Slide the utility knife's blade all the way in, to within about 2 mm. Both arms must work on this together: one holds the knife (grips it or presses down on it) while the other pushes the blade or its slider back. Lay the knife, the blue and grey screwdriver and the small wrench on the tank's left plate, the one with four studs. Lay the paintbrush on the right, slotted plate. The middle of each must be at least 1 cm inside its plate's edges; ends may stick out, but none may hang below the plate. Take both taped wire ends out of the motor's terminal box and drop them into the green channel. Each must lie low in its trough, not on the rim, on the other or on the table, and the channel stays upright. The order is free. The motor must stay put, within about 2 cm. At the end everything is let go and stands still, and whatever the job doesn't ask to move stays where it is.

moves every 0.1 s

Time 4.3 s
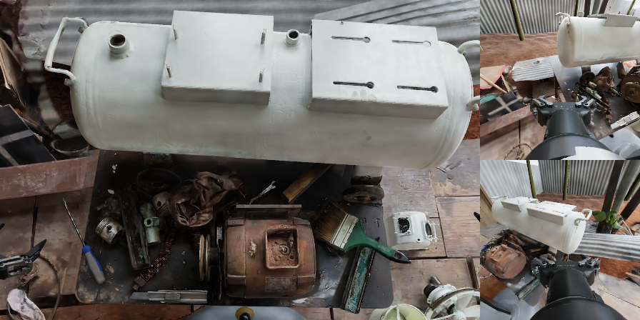C567 R613672303466560573591500542102e616633162 L384710298527560575594499466102e415677169

R496509497498497499494
R491517494497494497494
R484532489494489495485e511474506
R478542486492485493487e516470511
R475553482490483492478
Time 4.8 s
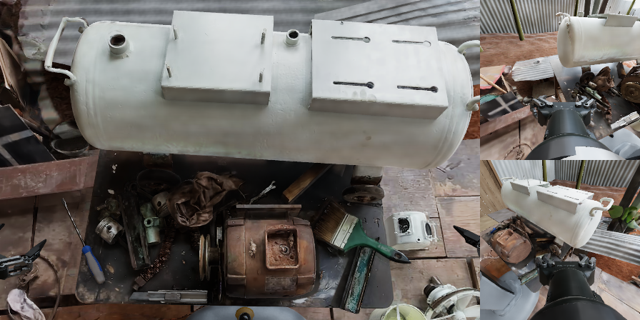C567 R606686299460569561582496558085e621626166 L384710298527560575594499466102e415677169

R472555480490481492484
R470557479489481491476
R470556480489481491483
R469554484491482493480e523502538
R470553488492485494487e521506541
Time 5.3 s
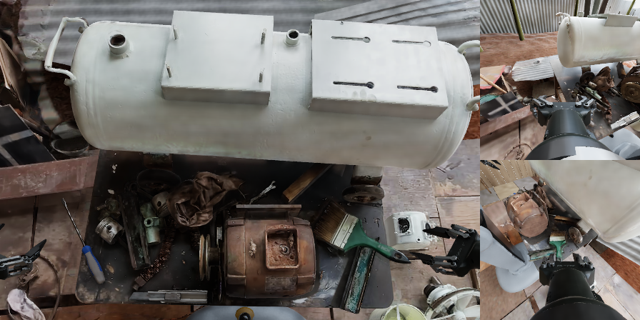C567 R592715290457584533558498582053e633621182 L384710298527560575594499466102e415677169

R475545496495491496490
R480537501497495498495
R487527502
R491518502
R496509501
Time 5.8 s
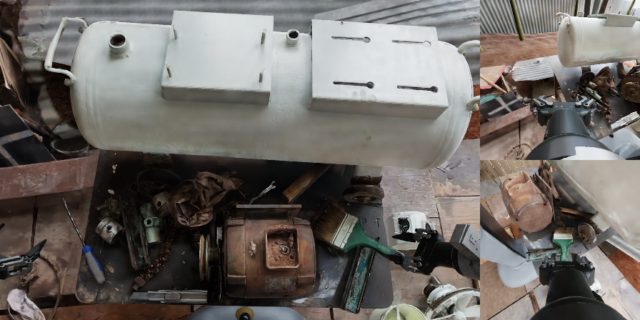C567 R584730291457586527552500585047e640621197 L384710298527560575594499466102e415677169

R499503500
hold
hold
R498506503
R494513505500499500500
R490521505
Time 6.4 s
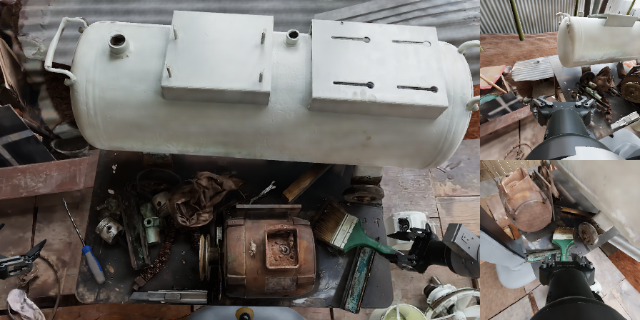C567 R582733293457586527552499585047e641621202 L384710298527560575594499466102e415677169

R488525506500498500500
R489523504
R492519503
R494515501
R496512500
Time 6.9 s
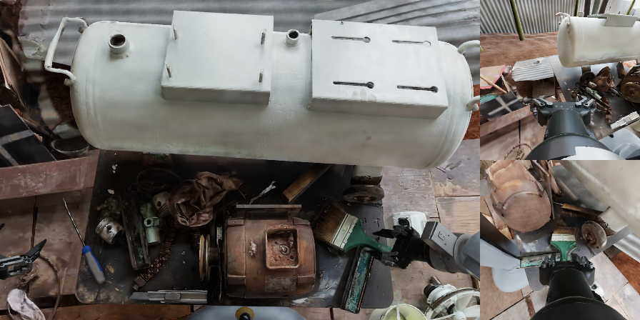C567 R577743296456586526551499586047e644620216 L384710298527560575594499466102e415677169

R498507499499499500460
R500503499499499500460
R500501499499500500465
R500500499500500500476
R501500499500500500476
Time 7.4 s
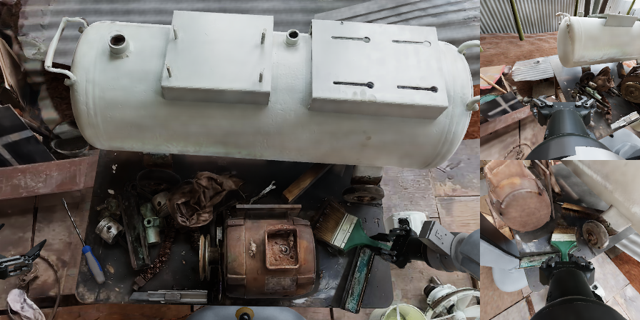C567 R577744296456586526550500587025e644619218 L384710298527560575594499466102e415677169

R501501499500500500476
R500501499
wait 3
R500496499
R500492499
R499484500
R498477502
R498464504
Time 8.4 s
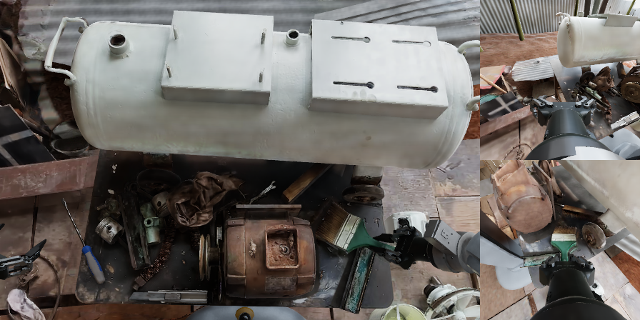C567 R577737294456587524550501587025e643620211 L384710298527560575594499466102e415677169

R498453504
R497442507502497501490
R497437507502494502490
R498435510504491503490
R498435511504489504490
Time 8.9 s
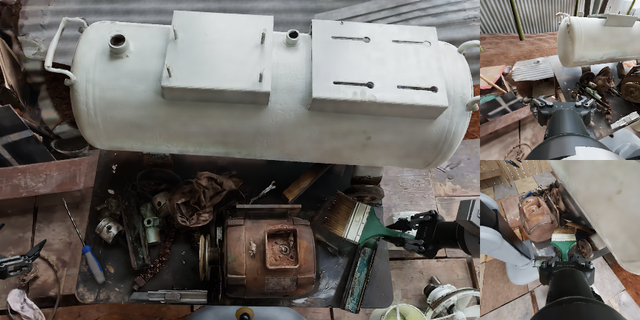C567 R576708295451585520540502592025e640623199 L384710298527560575594499466102e415677169

R499436512504489504490
R500437514504489503490
R498437516503490503490
R497437519503492504490
R496439523503495504490
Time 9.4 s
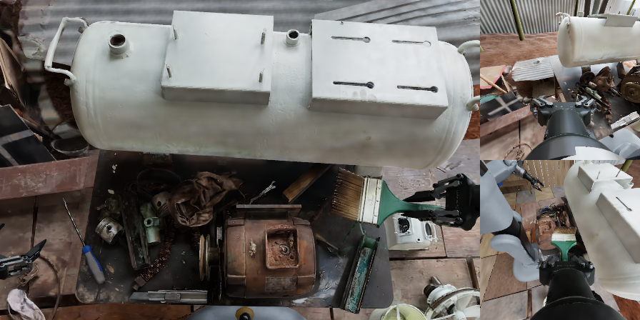C567 R574677301442580513523501597025e642624207 L384710298527560575594499466102e415677169

R496441526503497504490
R494442529502499504490
R494444531502501504490
R493448537502501504490
R493452543502502504490
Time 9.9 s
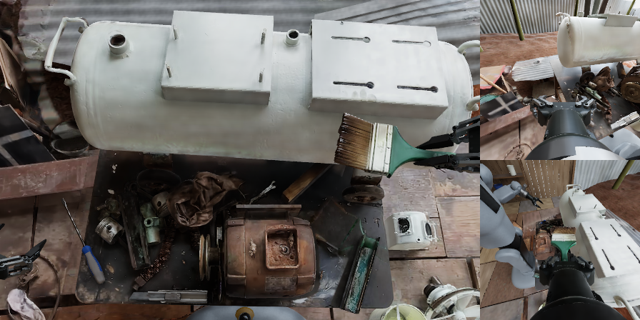C567 R571650317436575514522501597025e644618225 L384710298527560575594499466102e415677169

R494464552502503503490
R496474557501503503490
R498488560501503503490
R499498562501503502490
R499505561500504502490
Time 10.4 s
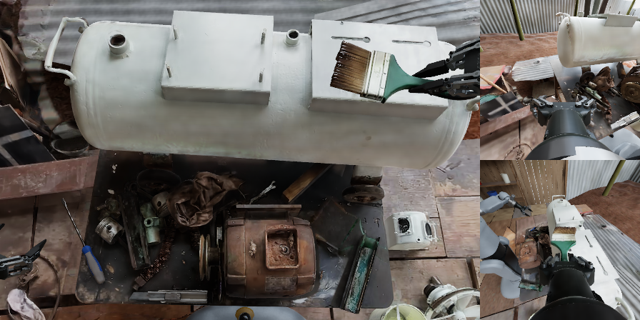C567 R569642347433572519527499596025e641610248 L384710298527560575594499466102e415677169

R499507561500504502490
R501519546
R500530532
R501530517
R500524508e497497505
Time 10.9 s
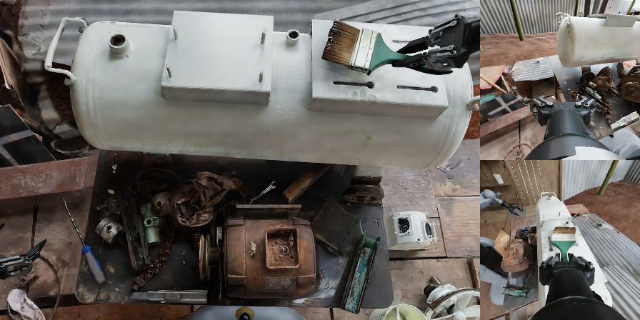C567 R570654365433571521529499596025e636609262 L384710298527560575594499466102e415677169

R500515504e499495501
R501512501
R500504501
hold
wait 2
R500500499500500501519 L504504497499496500500
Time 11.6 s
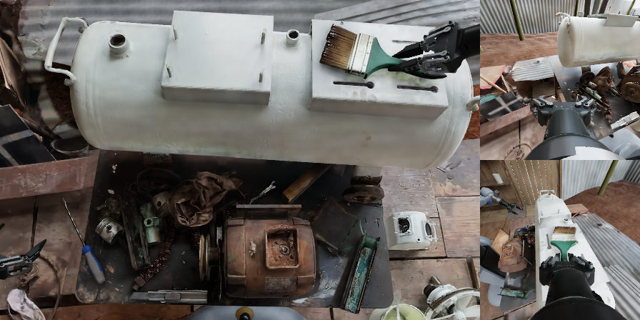C567 R570657365433571521530500596026e636608262 L384710298526560575595499468102e417677168

R500500499500500501519 L508509495499493499500
R500499500500500500517 L517516490498488498486
R500498500500500500506 L521521487497483498486e549495479
R503491499 L528523485497480497478e561490477
R506484498 L531526482496478497485
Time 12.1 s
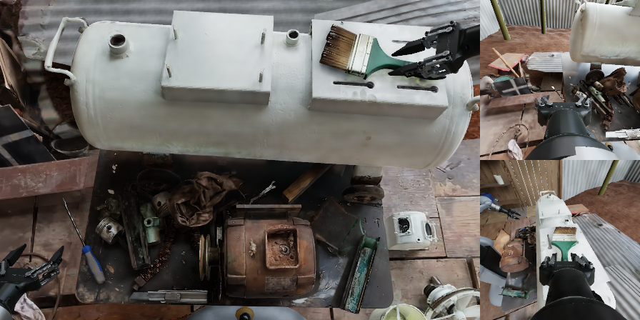C567 R570656365433571520529500596043e636607261 L391721290505564577600495498082e437675159

R510473499 L533526483496477497479
R513466498e499483496 L532525484496477497485e504440457
R509460490e502482488 L533529479495478497480e493444464
R504460480 L535530479495478496486e496461478
R498470463500497499488 L531525484496482496485
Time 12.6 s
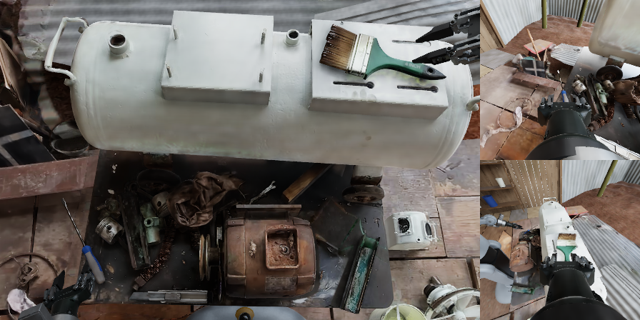C567 R574639358433571520529500596041e637602256 L404735281476570568592493540053e446656146

R495481452500495498488 L525518490497487497491
R496490449500494498475 L516512493498490498492e494496498
R498495451501492498481 L511508495499493498495e490497498
R500498460501493499480e508502474 L506503498
R499498467500495499489e505500478 L503501500
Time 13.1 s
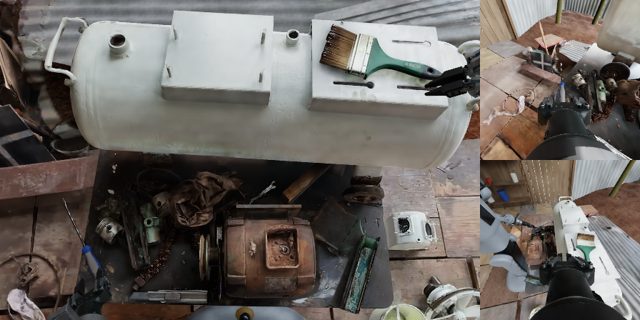C567 R572636335433573513519500598010e642604243 L410740278469572562585491552043e444655145

R500499476500497499488 Le475493498
R500499483500497499493 Le467491498
R500500491
R500499497
hold
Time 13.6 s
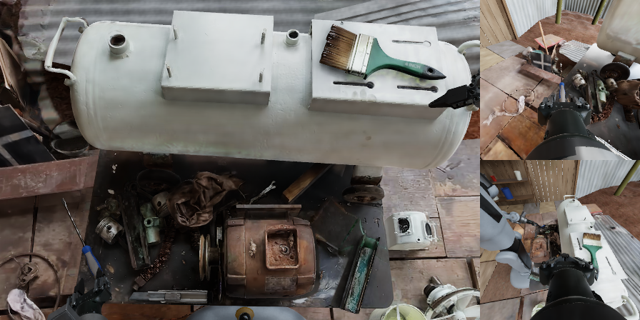C567 R572636330434574511516500599000e642603238 L410740278469572562585491552043e436654145

hold
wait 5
L498505504
L497510508
L494517512500499500500e474517512
L493521514e467519516
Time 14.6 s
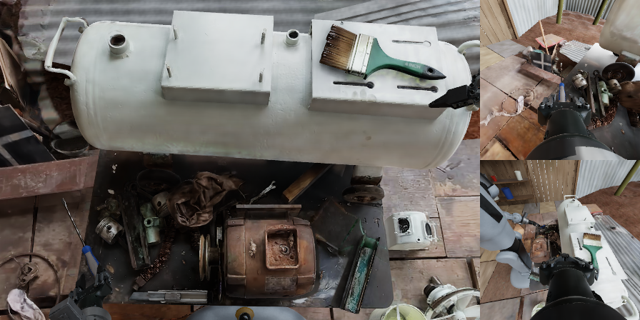C567 R572636330434574511516500599000e642603238 L408744282469572562584491553043e431658148

L493519513
L494516510
L495512508e478508511
L496510506e474504510
L498506503500500501460
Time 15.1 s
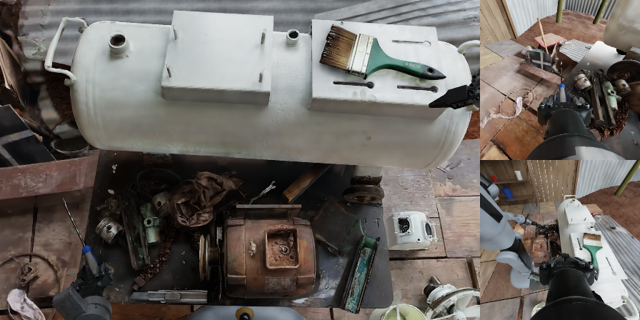C567 R572636330434574511516500599000e642603238 L406750286469572562584491553037e421663154

L499503501500499500460
L500501500500499500469
L499501500500500500477
L500501500500500500477
L500501500500500500477
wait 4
L498491499
L496482498
